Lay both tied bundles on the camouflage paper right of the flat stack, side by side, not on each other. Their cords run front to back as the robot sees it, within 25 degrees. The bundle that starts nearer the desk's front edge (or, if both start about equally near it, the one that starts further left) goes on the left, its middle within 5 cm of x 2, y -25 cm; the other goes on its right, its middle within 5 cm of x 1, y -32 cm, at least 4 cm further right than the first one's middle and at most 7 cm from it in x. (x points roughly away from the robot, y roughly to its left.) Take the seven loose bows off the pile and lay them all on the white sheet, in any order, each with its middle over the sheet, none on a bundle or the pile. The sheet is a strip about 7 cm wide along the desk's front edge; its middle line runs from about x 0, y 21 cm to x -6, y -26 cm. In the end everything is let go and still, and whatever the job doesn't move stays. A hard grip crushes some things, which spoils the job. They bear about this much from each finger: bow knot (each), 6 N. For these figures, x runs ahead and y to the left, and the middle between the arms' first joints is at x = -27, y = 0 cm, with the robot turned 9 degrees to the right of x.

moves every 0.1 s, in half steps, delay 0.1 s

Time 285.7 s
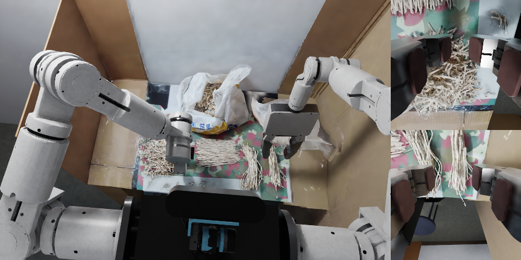C568 R581785340503597476600496493070e589620308 L490805336499600500489500401035e442630328

hold
hold
hold
hold
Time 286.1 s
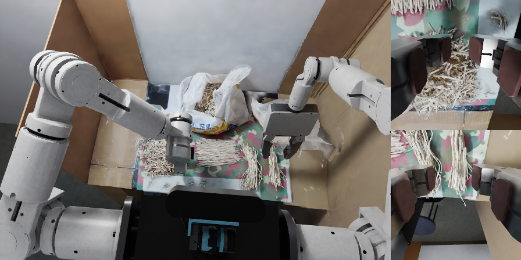C568 R581785340503597476600496493070e589620308 L490805336499600500489500401035e442630328

hold
hold
hold
hold
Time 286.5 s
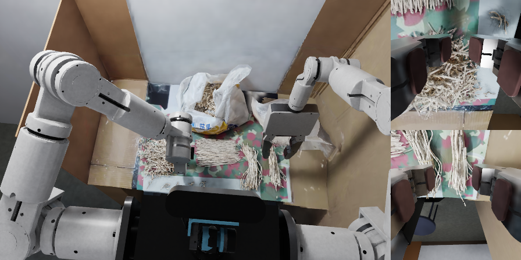C568 R581785340503597476600496493070e589620308 L490805336499600500489500401035e442630328

hold
hold
hold
hold
